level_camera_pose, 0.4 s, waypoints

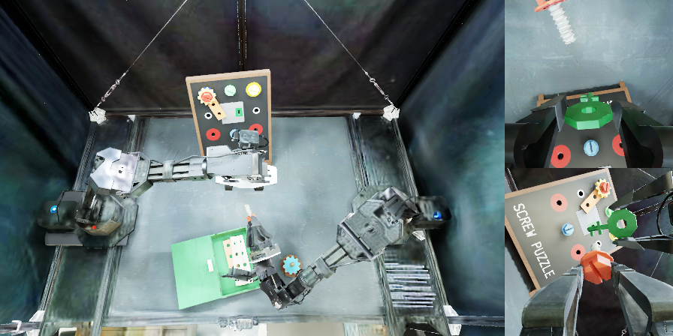R 1 794 226, -38 -18 91, 32 -95 -6, 23. L -30 738 313, -15 96 26, -99 -14 -5, 40. Camera 962, 0 90 44, 100 0 0
R500698307462482591532405494023 L493685328485596526401486495040

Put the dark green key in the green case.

R481696339480504598526404509000 L488672341483584552412463531000
